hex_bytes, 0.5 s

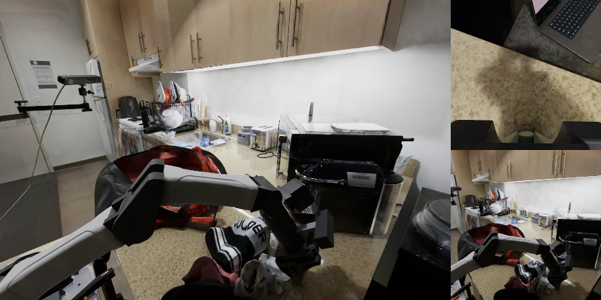R 166 457 342, 53 81 -27, -46 0 -89, 22. Camera 471, -1 33 94, 100 3 0

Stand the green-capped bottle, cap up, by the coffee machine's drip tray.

800800800800800800D1C
